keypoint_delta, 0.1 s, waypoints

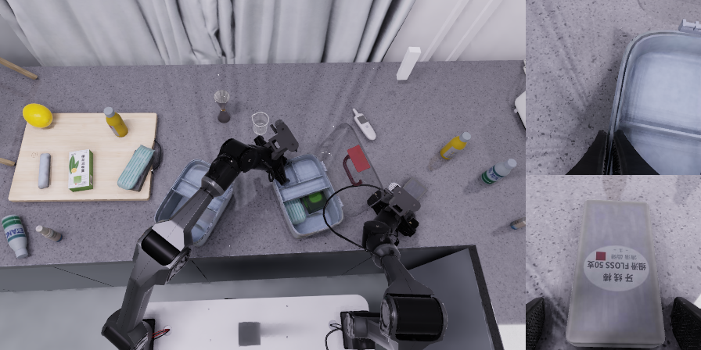R 417 1002 326, 53 63 57, 73 0 -69, 86. L 92 924 422, 52 80 29, 48 0 -88, 5. Camera 1013, 3 92 38, 100 -4 0

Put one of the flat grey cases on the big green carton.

R502498499507496498499497503 L500500500498500504502500496
